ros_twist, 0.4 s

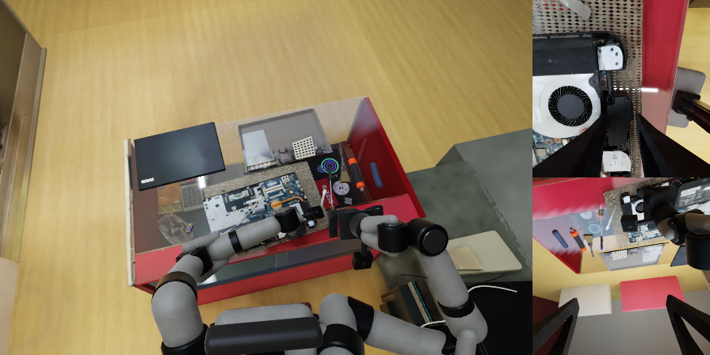R 282 -229 361, 58 8 -81, -6 100 5, 89. L 364 -122 30, 5 -22 -97, -97 -24 1, 32. Camera -15 -18 1162, 47 -1 -88, -5 -100 -2

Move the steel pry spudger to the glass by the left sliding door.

right_twist: {linear: {x: 0.000, y: 0.000, z: 0.000}, angular: {x: 0.00, y: 0.00, z: 0.00}}
right_gripper: {position: 0.089}
left_twist: {linear: {x: -0.001, y: -0.002, z: 0.055}, angular: {x: 0.01, y: -0.01, z: 0.01}}
left_gripper: {position: 0.031}
